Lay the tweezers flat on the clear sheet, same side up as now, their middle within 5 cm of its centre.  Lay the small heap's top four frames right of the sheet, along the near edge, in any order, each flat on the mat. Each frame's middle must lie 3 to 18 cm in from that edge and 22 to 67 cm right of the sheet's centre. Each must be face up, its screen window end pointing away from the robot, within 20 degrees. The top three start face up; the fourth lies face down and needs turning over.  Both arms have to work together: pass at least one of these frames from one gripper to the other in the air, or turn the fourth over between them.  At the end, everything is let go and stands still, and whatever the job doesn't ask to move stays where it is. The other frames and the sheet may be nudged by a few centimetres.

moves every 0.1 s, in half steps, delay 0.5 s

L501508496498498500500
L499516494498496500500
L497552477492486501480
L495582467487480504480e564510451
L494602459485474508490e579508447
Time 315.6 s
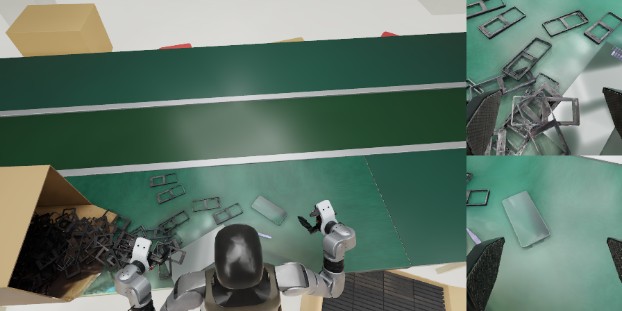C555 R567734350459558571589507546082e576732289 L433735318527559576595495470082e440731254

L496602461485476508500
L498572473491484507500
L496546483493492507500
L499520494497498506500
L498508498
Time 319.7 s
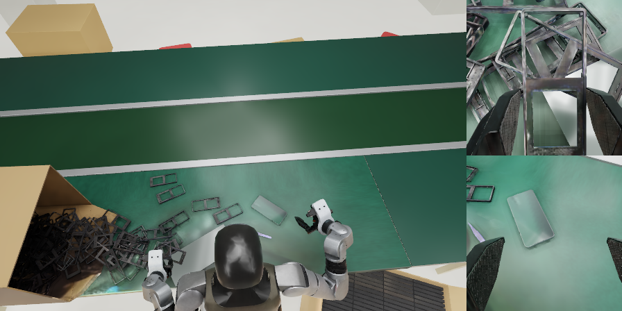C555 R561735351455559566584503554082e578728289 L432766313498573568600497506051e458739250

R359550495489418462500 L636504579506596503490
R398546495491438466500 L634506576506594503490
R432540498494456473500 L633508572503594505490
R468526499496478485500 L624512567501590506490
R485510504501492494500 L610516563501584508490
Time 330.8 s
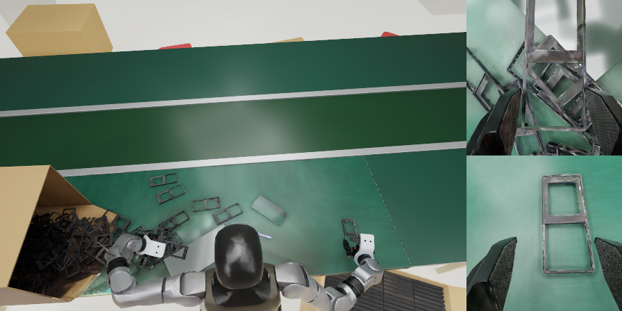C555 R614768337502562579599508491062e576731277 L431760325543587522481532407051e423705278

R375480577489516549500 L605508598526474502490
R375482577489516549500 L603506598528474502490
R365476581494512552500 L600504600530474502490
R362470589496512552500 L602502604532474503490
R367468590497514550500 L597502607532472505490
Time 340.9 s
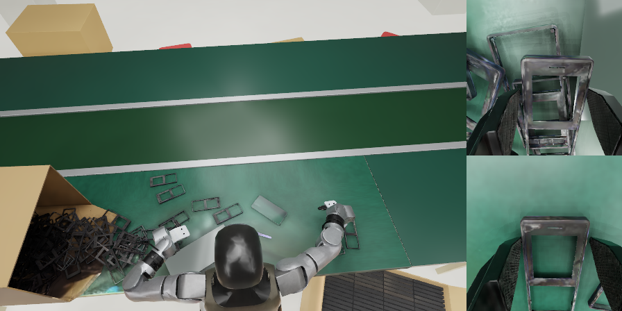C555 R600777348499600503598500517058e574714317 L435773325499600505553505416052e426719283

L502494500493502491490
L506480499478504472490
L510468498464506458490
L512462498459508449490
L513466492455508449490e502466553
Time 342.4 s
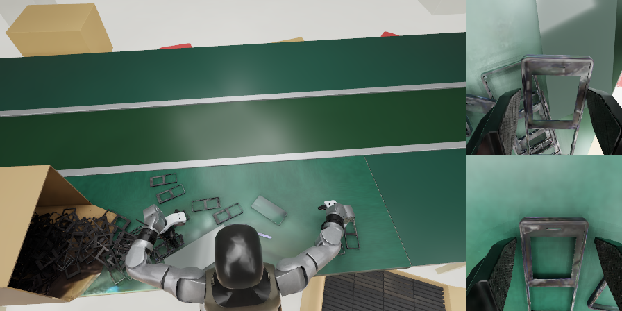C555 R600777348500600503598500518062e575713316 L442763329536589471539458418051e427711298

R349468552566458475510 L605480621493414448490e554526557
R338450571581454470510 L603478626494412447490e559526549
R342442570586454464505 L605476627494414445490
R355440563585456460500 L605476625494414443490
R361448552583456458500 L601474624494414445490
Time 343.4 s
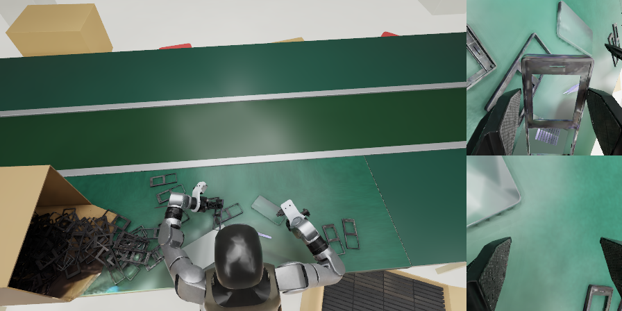C555 R562765360516574565578450538071e576728300 L484757367582554520558423471051e448720319

R392484520555466470500 L514478541504476486490
R426488511539476480500 L515474520505492493490
R463492503522488491500 L508474511507498497490
R480492501510494499500 L513476506507502497490
R492492499 L513474506507502497490
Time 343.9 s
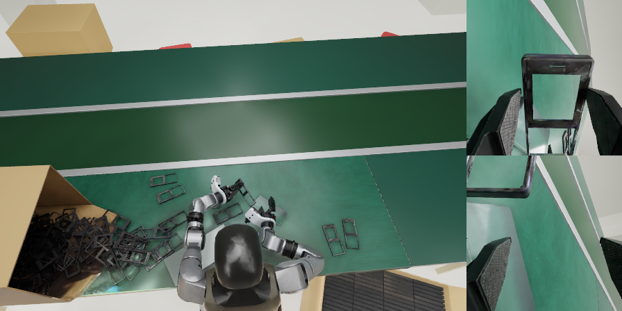C555 R529757372503521598544412518071e564736308 L504756389574529561535406502051e464729320

R492490499 L516474504507504497490
R492490499 L512480502505504497490
R492490499 L508488501
R494492499 L504492501
R498494500
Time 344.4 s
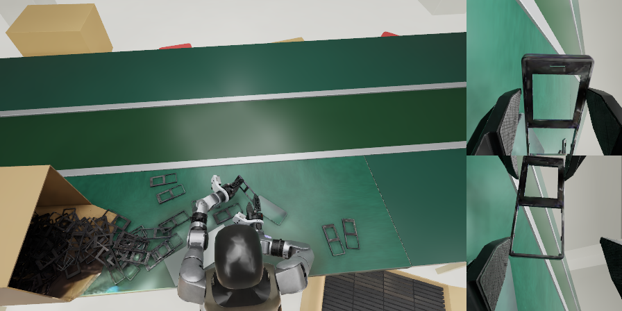C555 R517756375491501600531405503071e557737313 L505756392569527568532405505051e466729321

R500496502
hold
hold
hold
R499500504
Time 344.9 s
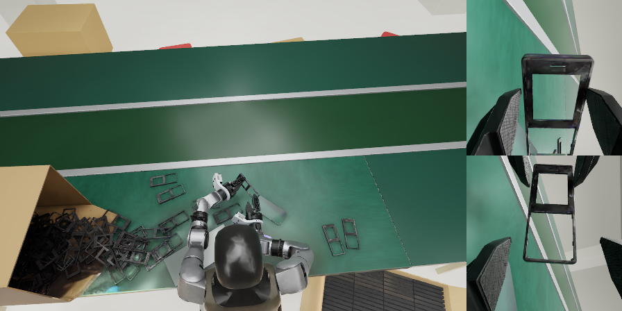C555 R516755374490500600532405503071e556737313 L506753393570524567530405502051e467728321

R499500506
R496502524502502500500
R494504538
R494504552504502503500
R495504558503502505500
R497506550
R500506538
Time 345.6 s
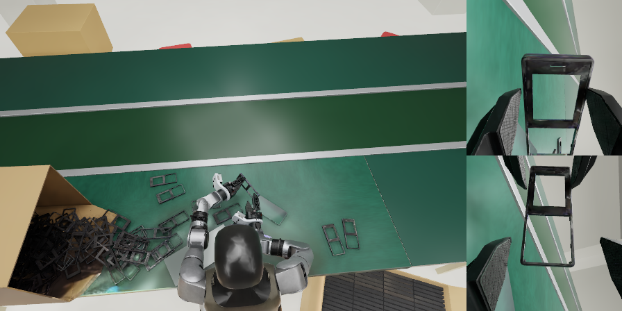C555 R516755375490499600533405502071e556737314 L506753393570524567530405502051e467728321

R503506521
R502504510
R501502504
hold
R500500502500502500468
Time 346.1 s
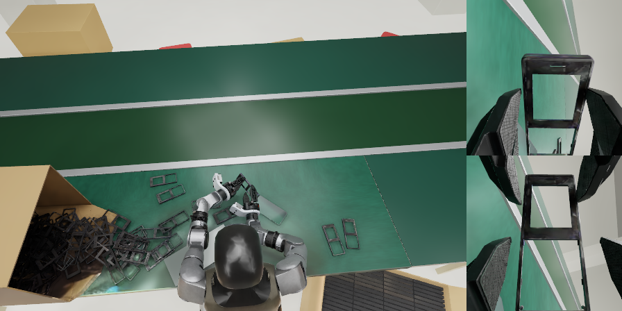C555 R514755386491495599535406499071e551736318 L506753393570524567530405502051e466728321

R500500502500502500468
R502500502500502500481
R504500503500502500489
R504500503500502500489
R502500500500502500489
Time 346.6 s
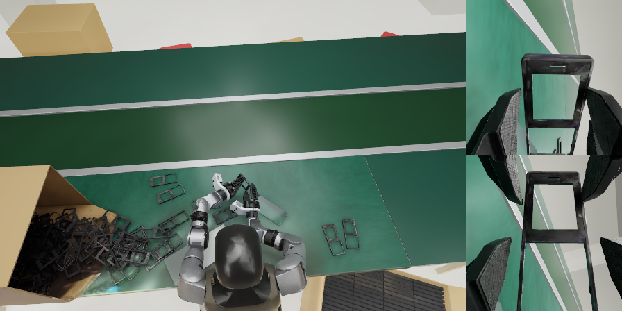C555 R514755387491496600535406499065e550736318 L506753393570524567530405502051e466728321

R504500501 L502502498500500500514
L502502498500500500513
L500500500500500500508
hold
hold
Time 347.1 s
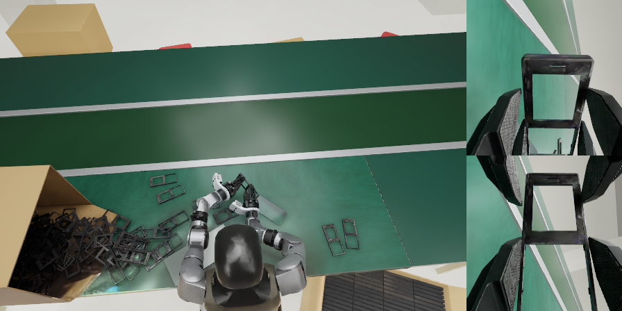C555 R514755388491495600535406499051e549736318 L506753393570524567531405502051e466728321

hold
L488496496
L479494493
R518504485492502511490 L448486472501508508500
R539508471487504520490 L421482458502514516500
R575514446476512539490 L407488430503530535500
R595512429470516550490 L410498410501544549500
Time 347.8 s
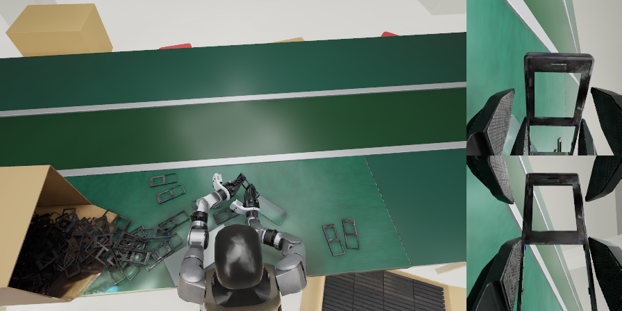C555 R514755388493495600535406498051e550736318 L506753393570524567531405502062e466729321

R609510417467518562490 L405512393499554561500
R607504417468518568490e591478392 L404520385497560564500
R607504417467518572490e584460385 L398528382496560570500
R609500421469520570490 L394530381496560570500
R610496425471520571490 L394528383496558570500
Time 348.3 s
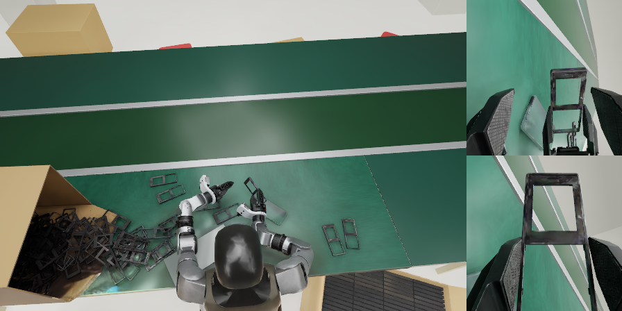C555 R525758381498505600547412505051e559736312 L490752384572535560545411498062e455731316

R610500425469522570490 L390528385496558570500
R614498426471522571490 L389526389498558568500
R617498430474524569490 L387524392498558568500
R605494447479522558490e503432452 L390522397498556566500
R591490461485520546490e497458465 L391520405501554565500
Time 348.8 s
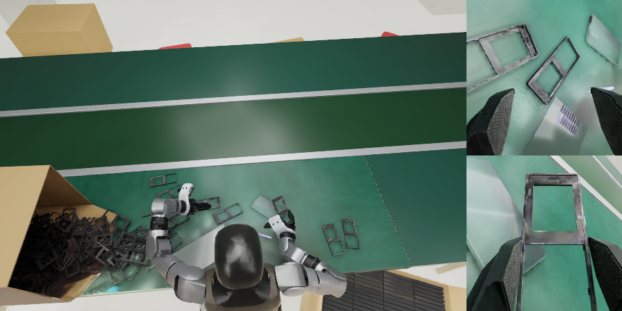C555 R553765360506535593582444516051e578727289 L465754360564571530577443471062e436719308

R558492478492512527490 L415514431503542549500
R536496487494508513490 L440506457503530535500
R517498494497504504490 L466500487505516519500
R513502492 L474496498504506513500
R511504492 L481496505505500507500
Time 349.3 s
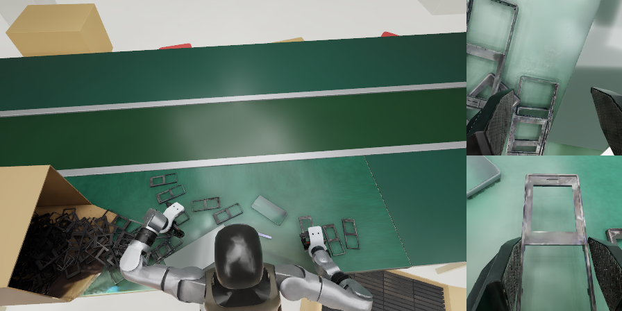C555 R576767342497559581599491510051e585706274 L440759335527596506577483438062e425704294

R512506490 L479496505503496507500
R510506489 L479494505503496507500
R507504493 L481494505503496507500
R505502497 L483496506503496505500
L489496504
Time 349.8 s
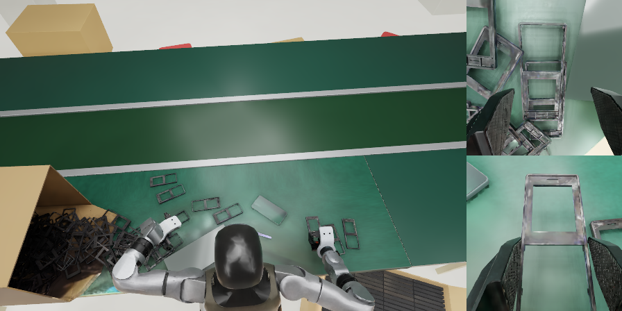C555 R581766341494559580600501507051e585704272 L433761327511599502565495424062e424698286

L493498503
hold
hold
hold
hold
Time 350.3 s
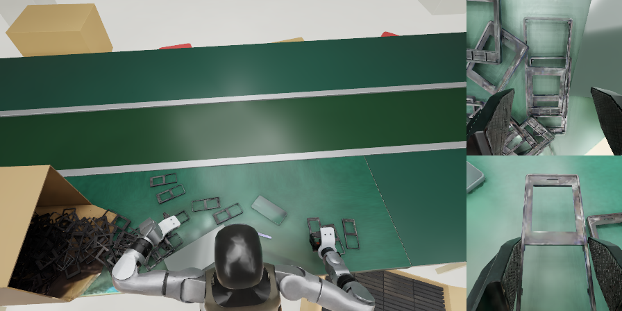C555 R582767340495561579600500506051e585704272 L431760327509600503566497425062e424698286

R500508500 L498506498502502498500
R500516500 L495514495
R500538498 L491534493506502489500
R498552498 L487550490509504483500
R497550493 L487550490509502483500
R498538490 L494538497508502487500
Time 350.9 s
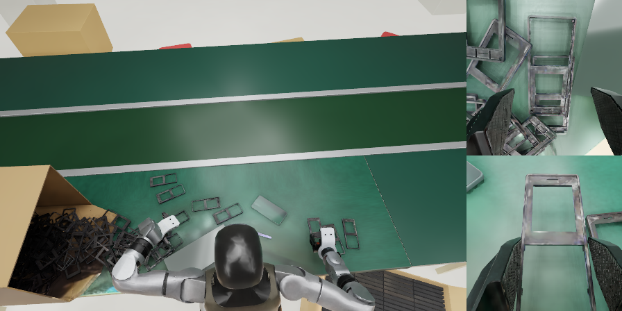C555 R582767340496561579600500505051e584705272 L430760327509600504566497425062e424698286

R497524492 L500530500503500490500
R496516497 L504528499501500494500
R496510501 L503524496
R496504501 L503520494
R494502501 L503514494
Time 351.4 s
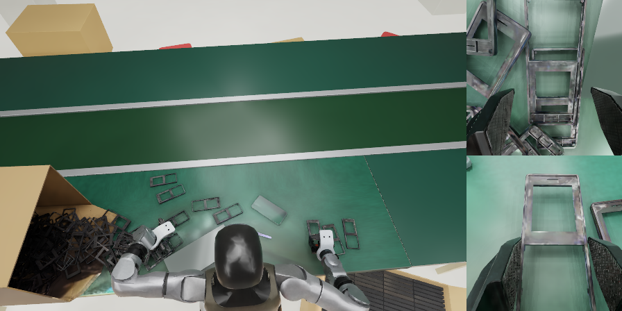C555 R583774340496560580600501504051e583711272 L427768325515599508565497424062e424698284

R494502501 L503508494
R494500501 L503506494
R494502501 L505506495
R496500501502498500514 L505506495496500497477
R498500502502500500512 L505506495496500497477
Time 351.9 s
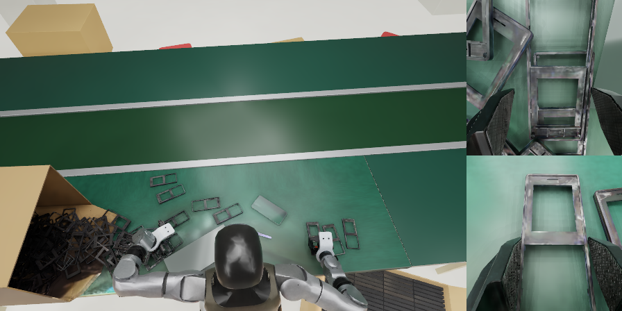C555 R583777339496561579600501504051e583713272 L427773326517598511565497424062e423701284

R500500500500500500508 L503504496498500498488
L503502496498500500490
L502502498498500500490
L502502498498500500490
R500488500 L508500497
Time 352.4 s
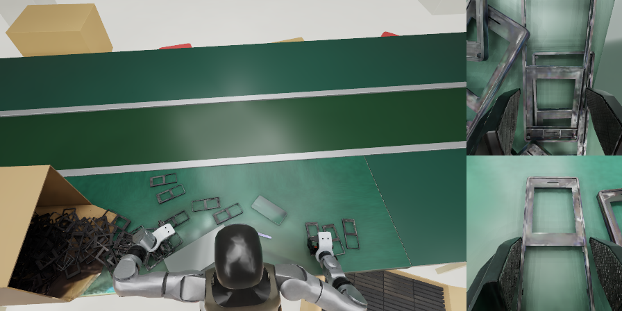C555 R582777339496561579600501505058e583714272 L427773325518598510564496424052e423701284

R500476500 L514500498
R490454502499498508500 L524490500
R481442503496498514500 L536482501
R444450508485488536500 L546454503503502496490
R413464513478482555500 L537426510506504499490
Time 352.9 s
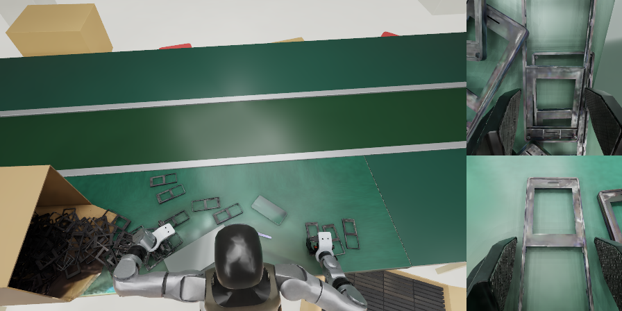C555 R582777340495561579600500505062e583713272 L427773325518598510565496424051e423701284

R389474514467476572510e508488540 L550430518524514500490
R377478508460474579510e505510545 L569448524539526498490
R370478505457472583506 L594468534559542497490
R371482497453470582500 L611478543572552494490
R374488489449470583500 L621484542578558495490
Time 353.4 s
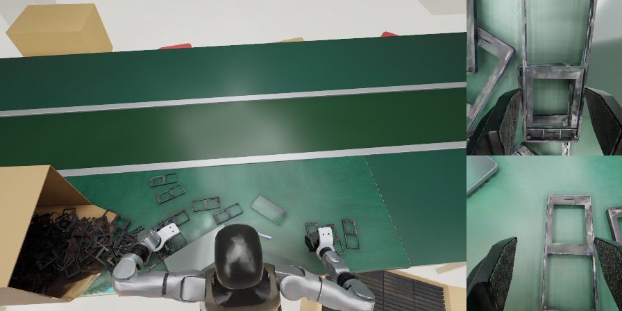C555 R576768340483565574599512512062e585704275 L432769325517598509564496424051e424699284

R377492486445468583500 L619482542581558498490
R377494484444468581500e457602574 L619480542583560498490
R379490486446466579500e437598582 L617480540583560500490
R392488490453468570500 L614478539585558502490
R406486496458470563500 L610480536585558502500e507616505
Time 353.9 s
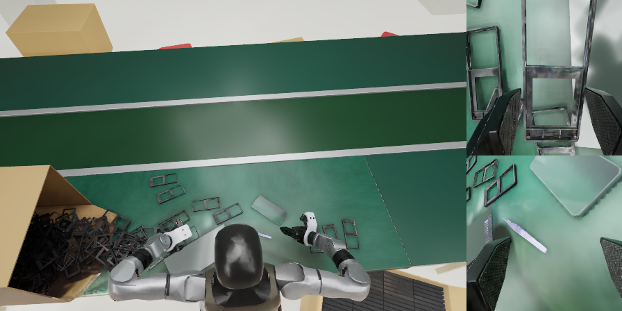C555 R547761344431555547570568523071e585708287 L447761331522589539544526414051e425691281

R438494497470480542500 L604482536584556504500e521616511
R464498497480486525500 L604480536586556507500
R500500500500500500500 L500500500500500500500
R500500500500500500500 L500500500500500500500
R498492502 L506488501
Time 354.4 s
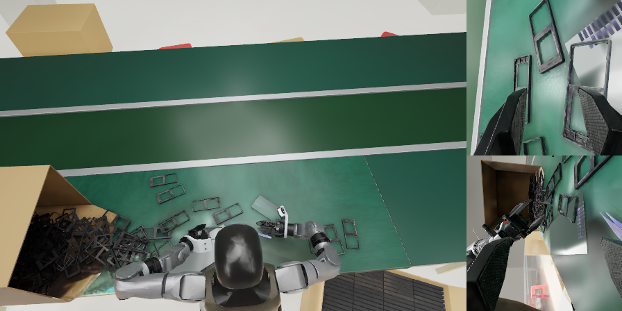C555 R518757343401511512511599504071e575727304 L473759340549554569512574434041e423706283

R491488507501500508500 L534474515519510495500
R495492503 L504494499
R495492503 L507494497
R495492503 L507494497
R493492505 L507494497
